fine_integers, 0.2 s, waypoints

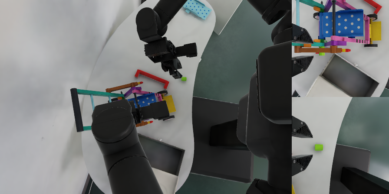R 244 -195 106, -45 -9 -89, -20 98 0, 37. L 403 110 278, 0 0 -100, -43 90 0, 27. Camera 329 160 963, 5 -23 -97, -98 -21 0
24439,-19524,10642,2722,-26544,621,3698,40345,10986,27823,-7002,30608,64,2741

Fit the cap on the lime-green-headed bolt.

23848,-19675,8700,2623,-26389,569,3806,40346,10999,27810,-6996,30619,86,2758
